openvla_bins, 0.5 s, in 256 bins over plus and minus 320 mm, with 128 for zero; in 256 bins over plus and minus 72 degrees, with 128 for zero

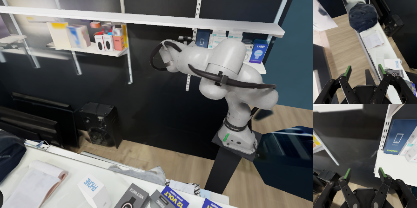R 176 -353 1216, 0 -30 95, 100 0 0, 91. L -429 260 348, -40 47 79, 59 -52 61, 91. Camera 814, 0 -78 -63

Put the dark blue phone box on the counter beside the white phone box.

149 117 135 137 130 129 255 128 128 128 128 128 128 254
